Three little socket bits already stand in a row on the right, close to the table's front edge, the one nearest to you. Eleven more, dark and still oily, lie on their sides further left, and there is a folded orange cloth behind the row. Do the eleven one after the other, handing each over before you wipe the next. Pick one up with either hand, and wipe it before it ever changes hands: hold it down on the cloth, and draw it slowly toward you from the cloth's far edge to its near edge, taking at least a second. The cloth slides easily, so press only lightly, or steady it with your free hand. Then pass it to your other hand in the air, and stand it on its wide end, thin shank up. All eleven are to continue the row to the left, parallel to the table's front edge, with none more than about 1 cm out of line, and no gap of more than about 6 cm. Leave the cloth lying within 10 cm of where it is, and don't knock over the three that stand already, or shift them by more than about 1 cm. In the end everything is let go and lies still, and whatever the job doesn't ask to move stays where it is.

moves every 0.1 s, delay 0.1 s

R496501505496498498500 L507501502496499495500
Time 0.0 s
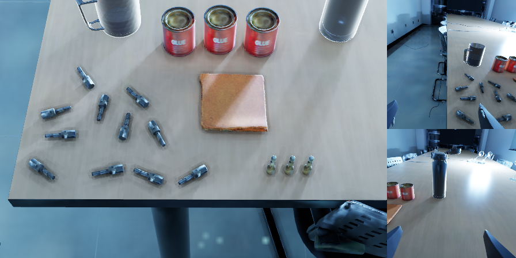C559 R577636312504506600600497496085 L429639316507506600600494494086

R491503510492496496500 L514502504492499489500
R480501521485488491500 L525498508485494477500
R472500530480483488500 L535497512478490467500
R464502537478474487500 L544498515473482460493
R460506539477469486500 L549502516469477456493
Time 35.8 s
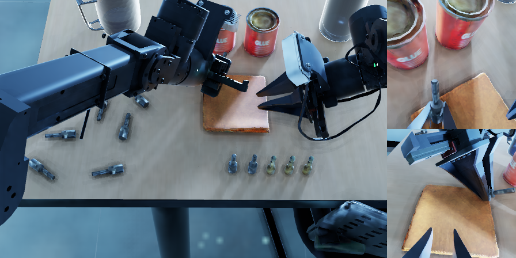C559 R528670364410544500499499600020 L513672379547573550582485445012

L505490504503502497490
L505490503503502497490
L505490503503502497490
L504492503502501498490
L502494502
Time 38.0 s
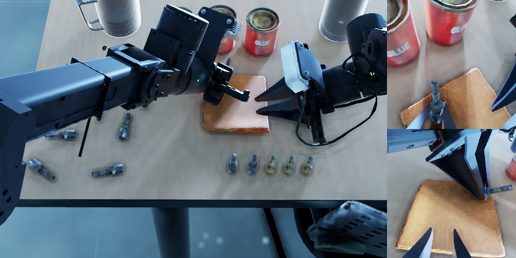C559 R528674364409542500499498600020 L514673376550570550580485442012

R502507500 L498506479496500504490
R502507500 L497506479495499504490
R502506500 L497506478495499503490
R502506500 L497505479496499503490
R502506500 L497505479496499503490
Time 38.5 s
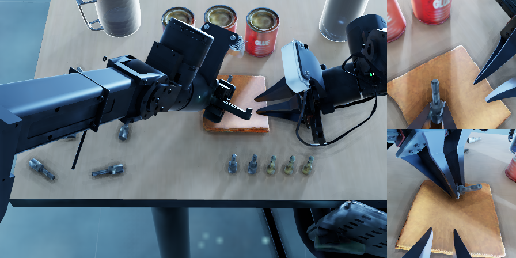C559 R527674364409541500499498600020 L514673367548574547580485442012

R502506500 L497505479496499504490
R502506500 L497505479496499504490
R501505500 L497505481496499503490
R502505500 L497505482496499503490
R502505500 L497504487497499503490
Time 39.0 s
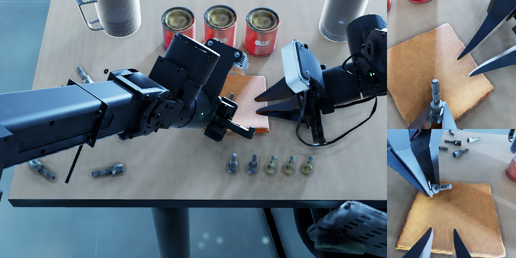C559 R527674364409541500499498600020 L514673358547577544580485442012

R502505500 L497504489497499502490
R501501500 L497494494499501501490
R501496500 L497485496500503501490
R501480498499500498500 L500474499508515498490
R500464497498501498500 L503467500514526496490
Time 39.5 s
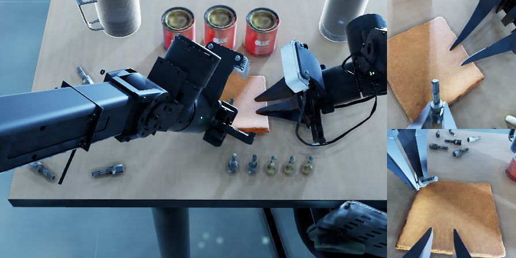C559 R527674364409542500499498600020 L514671355546578542579485441012

R496447492495502502500 L503472503522534494490
R489431490495503508500 L505479502528537493490
R485434487494503510500 L505487501525531494490
R483446485492503510500 L506488500521523495490
R485459487493502510500 L505491500512512497490
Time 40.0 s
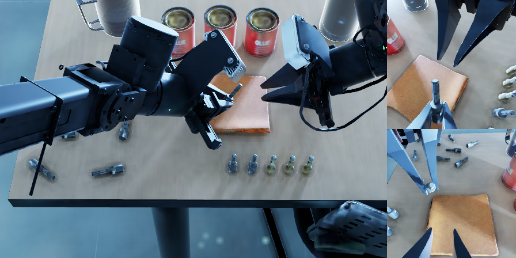C559 R528660360414551501505507600020 L515659357573559535540504409012

R488464490495501510500 L503496499505506499490
R491470494499500510500
R492473496500499510500
R492475498502499510500
R492475498502498510500
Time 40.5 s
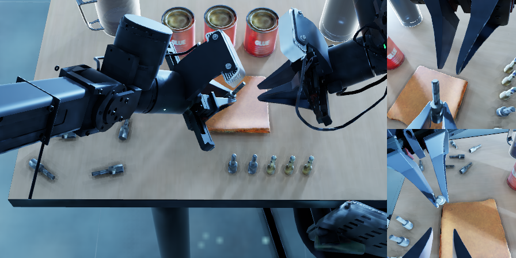C559 R526656357414551500509514599020 L516657357577555533533511406012

R492475499502498510500
R492474499502498510500
R492478498502498510500
R493483498501498508500
R495490498500499506500
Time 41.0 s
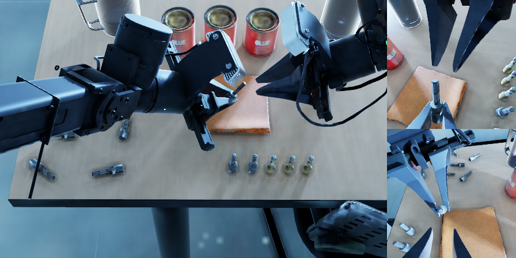C559 R525652357412547500507513599020 L516657356577555533533510406012

R498495499500500503500
R499497500
hold
hold
hold
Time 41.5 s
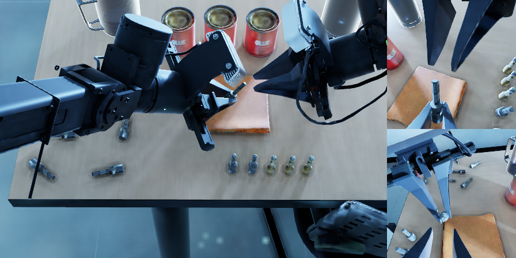C559 R524650357410544500506513599020 L516657356577555533533510406012

hold
R497501500
R494503500
R488505499
R485507500
R487506501
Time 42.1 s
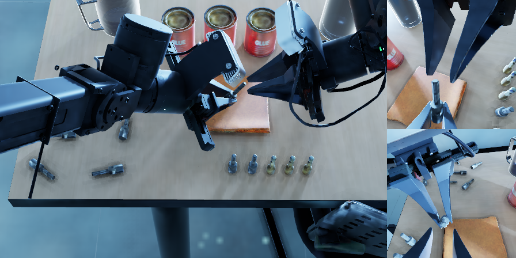C559 R521651357410543500506513599020 L516657356577555533533510406012

R491505502
R496504502501500499480
R499503502501500499480
R500503501500500498493
R500503501
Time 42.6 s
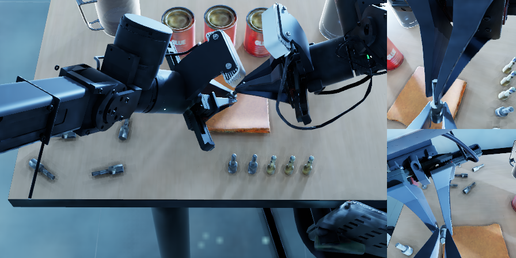C559 R518652357410543499506513599005 L516657356577555533533510406012

R500503501
R500504501
R500504501 L499501500500499500517
R500503501 L499501500500499500517
R501503501 L495498498500499500514
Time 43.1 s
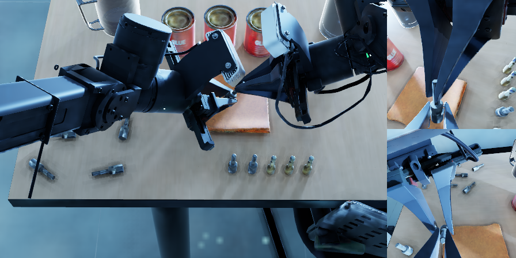C559 R518652357410543499506513599005 L516657356577555533533510406020

L490493497
L482490497492494501500
L475489499483489501500
L473496502471479502500
L473501506463471503500
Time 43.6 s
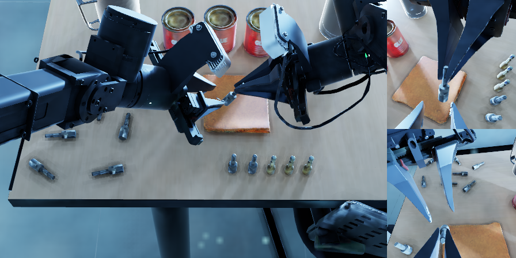C559 R518653357410544499506513599005 L511655355574558532538503407028

R499500498501500499496 L472506508459463505500
R498500497501500498496 L470511508456458506500
R494501486502501489496 L468514507458453507500
R489498477504501481496 L467513506460450508500
R483498467506500473496 L468513506465448510500
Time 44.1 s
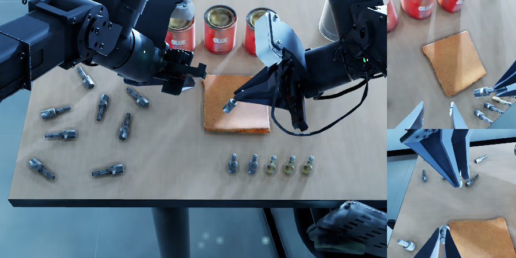C559 R517654353415552500507511599005 L498655362549583527584463462028

R483502462506501468496 L467515506468446511500
R486511464504502469496 L468519505473446512500
R489516469504502472496 L468521505477447513500
R497523483502502482496 L473520503483456512500
R502525493501503490496 L477518501487464510500
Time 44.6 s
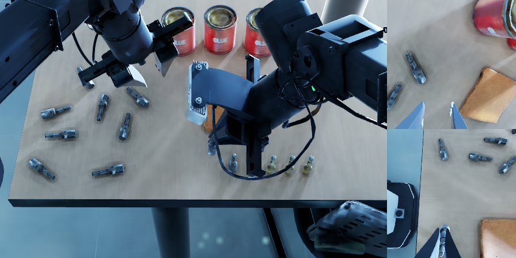C559 R508657337445584504506500600005 L485661367516597517585478547028

R503521501501503496496 L484512499493478507500
R500519503 L490507497496489504500
R499511502 L495502497498496503500
R499505502 L496502497498498502500
L496502497
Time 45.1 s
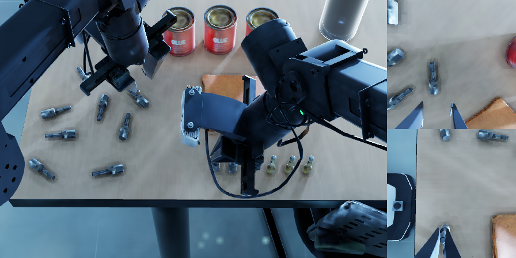C559 R509665336451587505508499600005 L481665368506599512572487568028

L496502497
L496502497
L497502498
L498501499
L498501499
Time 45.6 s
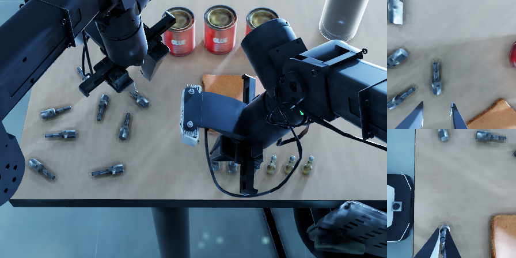C559 R509665336451587506509498600005 L481665367505599511571489569028

hold
hold
L501498501
L501498501
L501498501
hold
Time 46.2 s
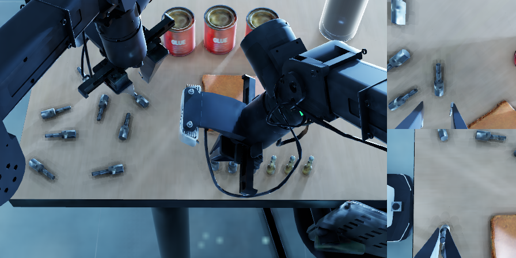C559 R509665336451587506509498600005 L480666367504599510571490569028

hold
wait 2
R500501500 L500506500499500501500
R500503500 L500513499497499502500
R500505500 L499524498494499503500
R500507500500500501496 L498533496492499504500
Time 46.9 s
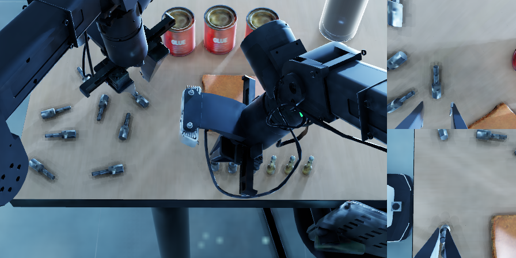C559 R509666336451587506509498600005 L480666368504599511571490570028

R500506500 L499529496493500503500
R499504500 L499522498495500503500
R499501501500500501516 L500511499497500501486
R500500500500500501516 L499505498498500501486
R500498499500500501512 L499505498499500501478
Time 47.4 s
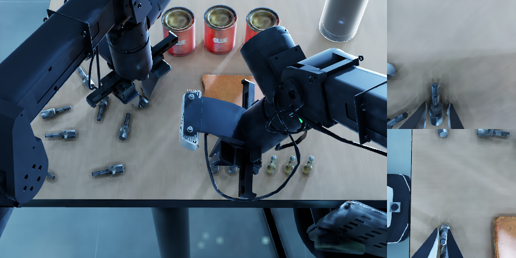C559 R509668336450587506509498600013 L480676368500600503571498571019

R500495500 L500505498499500500485
R500484500 L499495498500500499489
R500474500 L499485498502500499489
R503467504500499504500 L504471499506505496489
R506468508500498506500 L509458503510509494490
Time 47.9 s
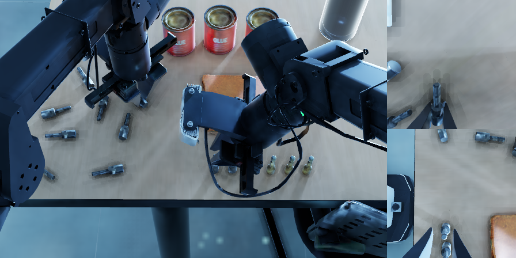C559 R509663336450586506509498600020 L480674367500600503571498570012

R518479521499496515500 L522465509516522491490
R526487533500494522500 L532479510518533491490
R534500544500493529500 L543491515524544492490
R534505546502492532500 L548493519529550493490
R528513539503492530500 L550495522535551495490
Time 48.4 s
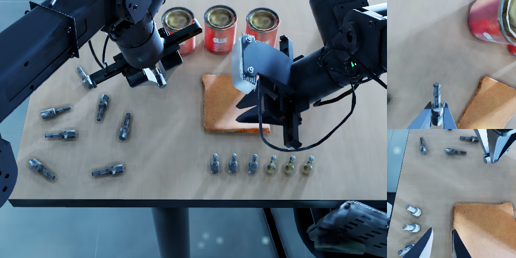C559 R520659352427568503506501600020 L491665370518595524592475531012

R523518531503493526500 L551496522539550497490
R510519516502495517500 L546500521538544500490
R502518505501497510500 L543501520537538501490
R498508501502498505500 L530501515528526501490
R498502501502499503500 L520503510519517500490
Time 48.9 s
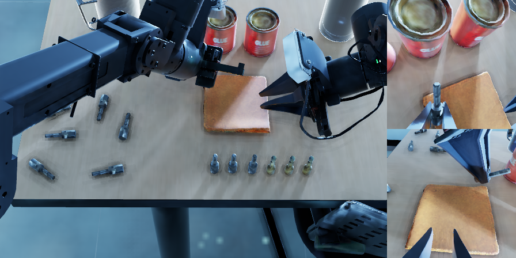C559 R529670363411546500500501600020 L510668378544576548587478455012

R499497500501499503500 L511502505510509500490
R499497499 L507499503505504499490
R499496498 L504497502502502499490
R499496499 L503498501
R499495499 L502498501
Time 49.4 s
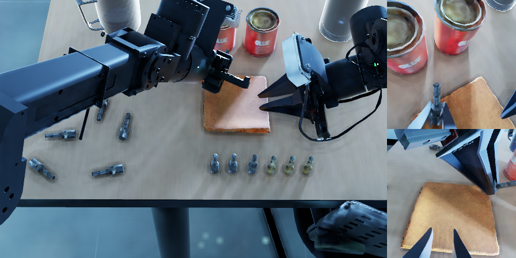C559 R529671364411545500500499600020 L514669380548571551582485444012

R499496499 L503498501
R499498499 L503498501
L502498501
L501498501
hold
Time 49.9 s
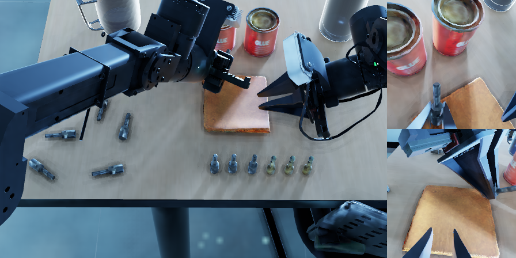C559 R528670364410544499499499600020 L514669380549571551581485443012

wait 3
R500503500 L500502500
R500507501 L501505501
R501512501 L501509501
R501517501 L500513501
R500515500 L500511501
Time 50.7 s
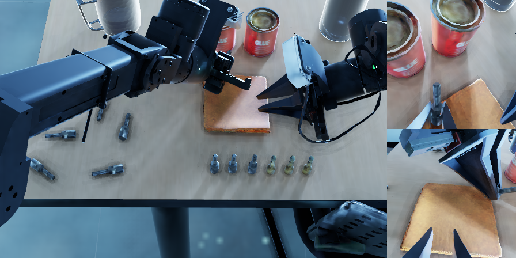C559 R528672363410543499499499600020 L515670380549570551581485443012

R500511500 L499509500
R501508500 L499506497
R501508500 L498506494
R502508500 L498507488
R502508500 L497507483496500503490
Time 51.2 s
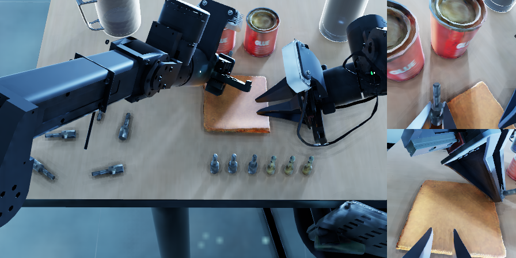C559 R528674363409542499499499600020 L515672381551568553580485442012

R502508500 L496507479495500504490
R501508500500500497500 L496508476494500504490
R502507500500501497500 L496507476494500504490
R502507500500501497500 L496507476495500504490
R502507500500501496500 L496507476494499504490
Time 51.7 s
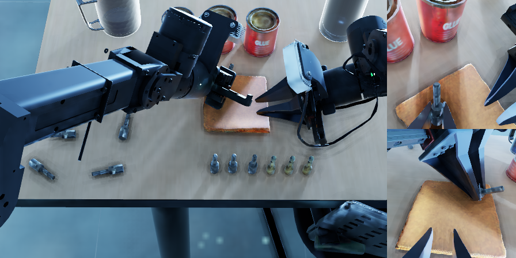C559 R528674363408540500499498600020 L515672373550571550580485441012

R503507501499501495500 L496507476494499504490
R503507501499501495500 L496507476495499504490
R503506500500500496500 L496507476495499504490
R502506500500500496500 L496507477495499504490
R502506500500500497500 L495507477494499504490
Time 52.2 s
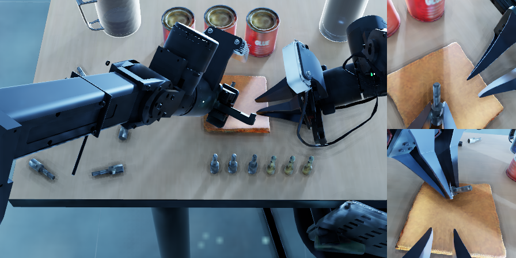C559 R528674364409541500499498600020 L515672365548574547580485441012

R502506500 L495506477494499504490
R502506500 L495506478495499504490
R502506500 L495506483496499503490
R502506500 L495505488496499503490
R502501500 L495496492498501502490
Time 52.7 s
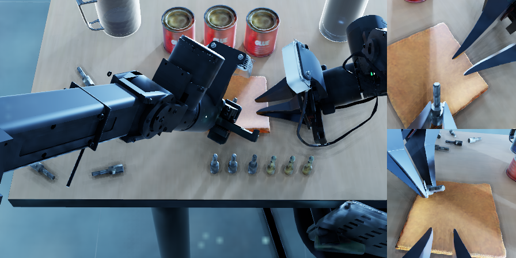C559 R528674364409541500499498600020 L516672357547577544580485442012

R502497500 L495487493499503502490
R501481498499501498500 L498474496507515499490
R499464496 L501465499514526496490
R495447492495502503500 L503468502522534494490
R489434489494502508500 L504475502528537493490
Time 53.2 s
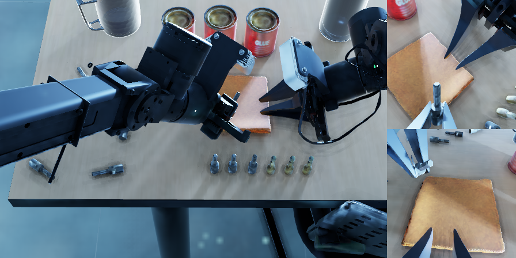C559 R529671363414550500500501600020 L516663356558571540565489425012

R486440486493503509500 L505484499525531494490
R484450484492503510500 L505485499521523495490
R486462487493502510500 L503489499512512497490
R489468492495501509500 L502493498505505499490
R491473495498500509500 L500497498
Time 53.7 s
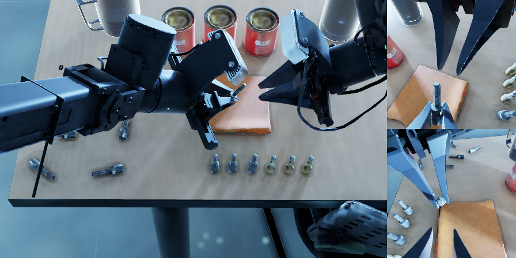C559 R527656358414551500507511599020 L517658357576556534534510407012

R492477496499499509500 L500498498
R493480497501498509500 L500498498
R493480498501498509500 L500497498
R493480498501498509500 L500498498
R493480498502498509500 L500500498
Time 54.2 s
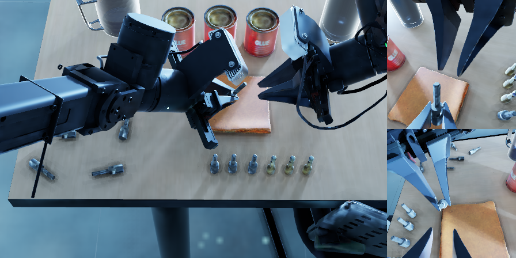C559 R526655357414551500509514599020 L517657357576555534534511407012

R493481497501498509500 L499501498
R494485498501498508500
R496491499500499506500
R498495499500500503500
R499498500
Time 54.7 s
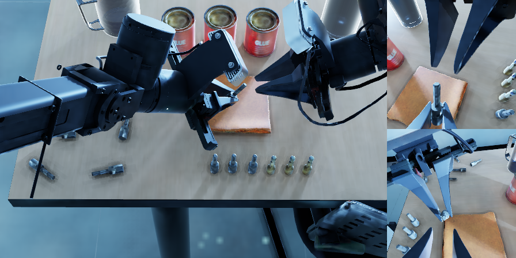C559 R525650357410544500506513599020 L517657357576555534534510406012

hold
hold
hold
R497502500 L500500500
R494503500 L500500500
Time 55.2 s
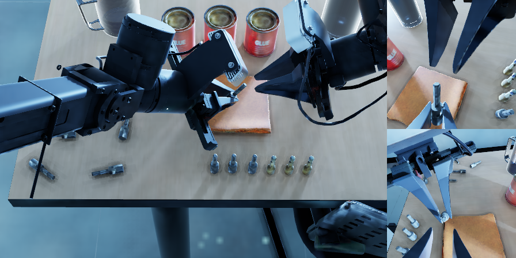C559 R524650357410544500506513599020 L517657356576555534534510406012

R488505500 L501500501
R484507500
R486507501
R490505502
R496503502500500499481
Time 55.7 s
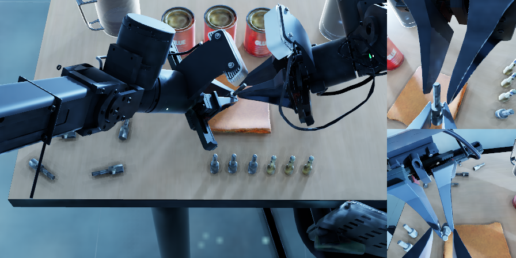C559 R518652356410543499505514599020 L517657356576555533534510406012

R500503502500500499481
R502503502500501499493
R501503501 L499502501
R501503501 L499502501
R502503501
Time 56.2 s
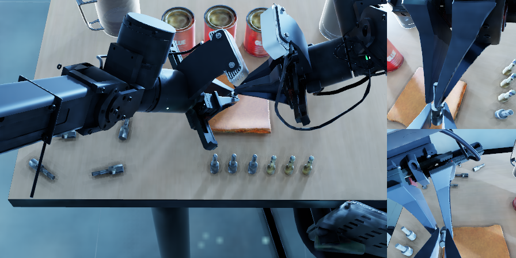C559 R517652356410543499505513599005 L517657356577555533533511406012

R501503501 L499501501501500500517
R501503501 L499501501501500500517
R501502501 L495497498500500500514
L490495495
R499501499500500498496 L474492493491495503500
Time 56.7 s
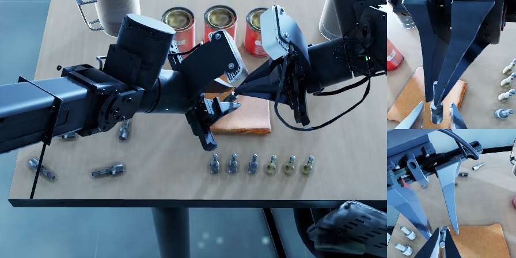C559 R517653357410543499506513599005 L516657356576555533533511406028

R497501497501500497496 L461490492483491506500
R489501486502500488496 L448498493471482512500
R480499476504500481496 L441506493463475517500
R471498467506499473496 L433512492460466521500
R469501463506500468496 L429517490460461524500
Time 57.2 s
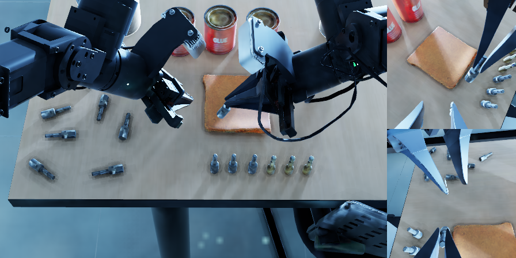C559 R512653350419559501507509599005 L496654356558577528556487418028

R474510465505501469496 L429524490463458526500
R479516469504502472496 L430526489467457527500
R491523483502503481496 L440523489476462524500
R498525493501503490496 L450520490482468521500
R501521501501502496496 L470512493490480514500
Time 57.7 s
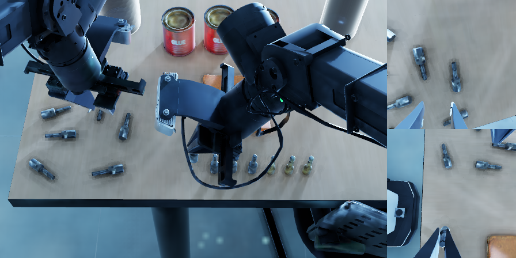C559 R501659335448586504507499600005 L466663354511599508596491474028

R500519503 L485507494494490508500
R500511503 L494502495497496503500
R499505502 L497501496
R499501502 L498500496
L497500495
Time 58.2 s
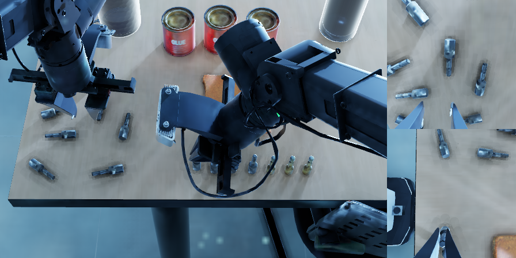C559 R502665336450587505508499600005 L461666354502600503599498487028

L498500495
L498500495
L498500496
L498500498
hold
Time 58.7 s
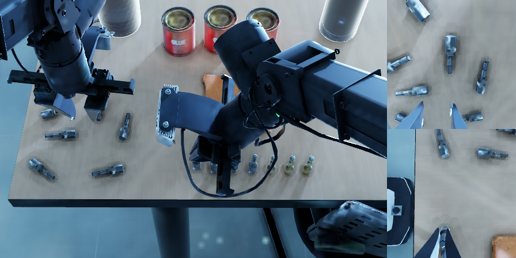C559 R502665336451587506508498600005 L461666353502600502599499487028

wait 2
R500502500
R500503500500500501496
R500506500500500502496
R499508500
R499506500500500503496
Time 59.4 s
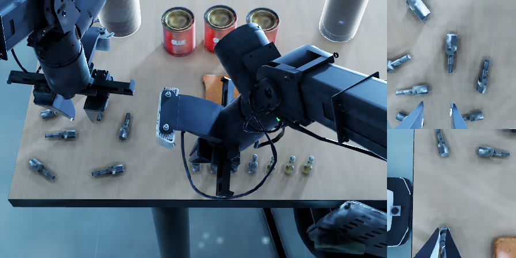C559 R502667336450587506509498600005 L460666353501600502599499487028

R499504499500500503496
R498500499499500503516
R500499499499500501516
R500498499499500501512
R500496499
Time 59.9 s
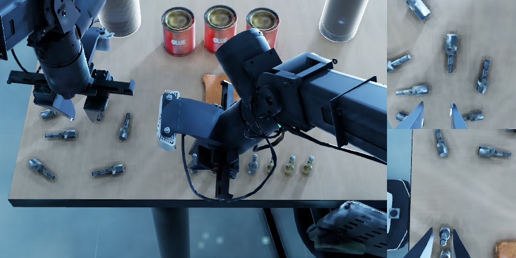C559 R501669336448585507509498600019 L460666353501600502599499487028

R500485498 L510500500
R500475498 L520500500
R504469502500499503500 L533507500
R508468506500499505500 L540514499
R522479518499497513500 L528523500
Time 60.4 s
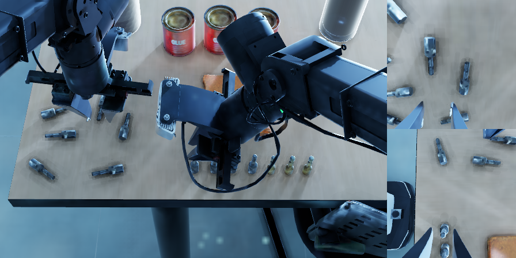C559 R501661337447585507509498600020 L469667353501600502599499487028

R533488528500495519500 L515528501
R544497539501493525500 L504526503
R545501543502492529500 L502521503
R541508539502492529500 L501511503501500499486
R536515532502492526500 L501505503501500499486
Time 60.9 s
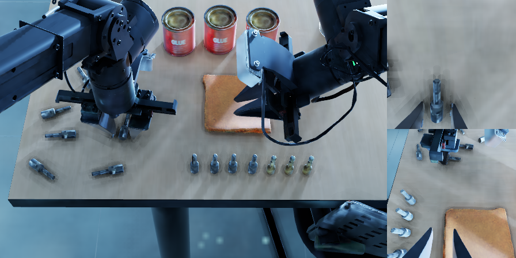C559 R520659356422563504505500600020 L474676352501600501599500487026

R521520518502494519500 L501505502500500499478
R510521507501496512500 L501505501500500499485
R501514502501497507500 L502495500499500499490
R499508500501498504500 L502485500499500499490
R499501499501499503500 L507471503502503497490
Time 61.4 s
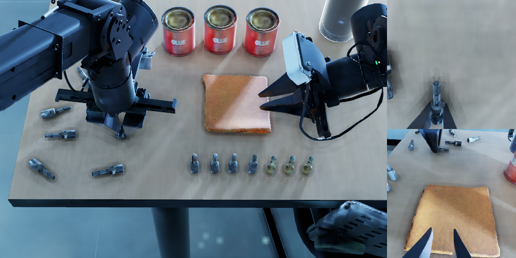C559 R529670363411546500500500600020 L474675353501600502599500487012

R499497500 L512462506505505495490
R499497498 L528467518514513488490
R499497498 L544476527521521483490
R499497498 L560489538531527479490
R499497498 L567495544537530478490
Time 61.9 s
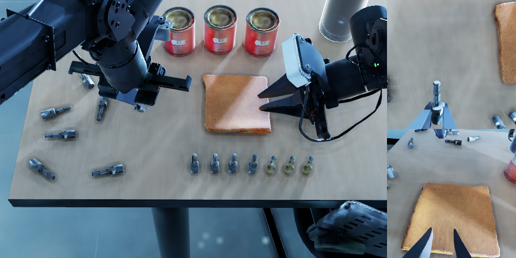C559 R528671363411545500499499600020 L485665360517597518595489470012

R500498498 L567497547541528480490
R500499498 L564497547542525482490
L549500537533518488490
L536501527525513492490
L520496516515507495490
